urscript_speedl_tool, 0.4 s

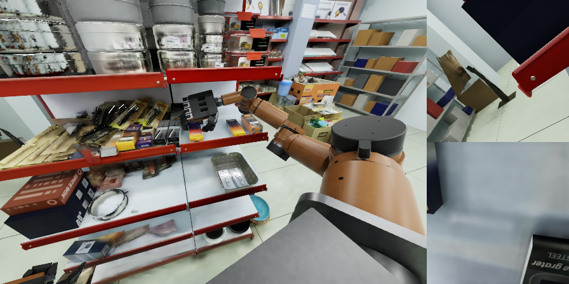R -89 372 692, -2 89 45, 93 18 -33, 68, tips -94 -67 154, -121 -145 151, -90 -157 151, -37 -90 42, -19 -109 35. L -715 771 174, -70 38 60, 68 10 73, 151, tips -95 46 167, -183 208 114, -159 232 111, -37 91 42, -19 109 34. Base. Head -29 34. Camera 426, 0 56 83, 100 0 0

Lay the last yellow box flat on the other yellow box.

speedl(in_tool([0.072, 0.075, -0.009, 0.08, -0.03, 0.03]), a=5) # right
rq_move(142) # right
set_thumb([0.000, 0.000, 0.000]) # right
set_index([0.000, 0.000, 0.000]) # right
set_middle([0.000, 0.000, 0.000]) # right
set_ring([0.000, 0.000, 0.000]) # right
set_little([0.000, 0.000, 0.000]) # right
speedl(in_tool([0.000, 0.000, 0.000, 0.00, 0.00, 0.00]), a=5) # left
rq_move(0) # left
set_thumb([0.000, 0.000, 0.000]) # left
set_index([0.000, 0.000, 0.000]) # left
set_middle([0.000, 0.000, 0.000]) # left
set_ring([0.000, 0.000, 0.000]) # left
set_little([0.000, 0.000, 0.000]) # left
set_base([0.000, 0.000, 0.003])
set_head([0.00, 0.00])
